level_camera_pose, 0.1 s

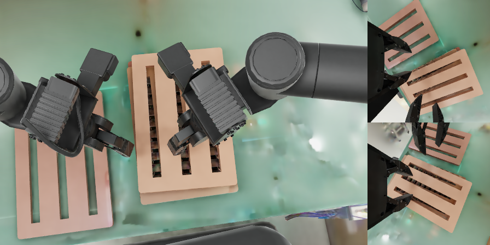R 0 787 172, -16 99 -2, 84 15 52, 65. L -169 787 159, 14 99 -1, 93 -14 -35, 66. Camera 873, -3 97 25, 100 3 0
R500697293484599498584515552065 L458697290514599499593486465066

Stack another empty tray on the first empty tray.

R505697295485599498585514551064 L463697291514599498592486464065
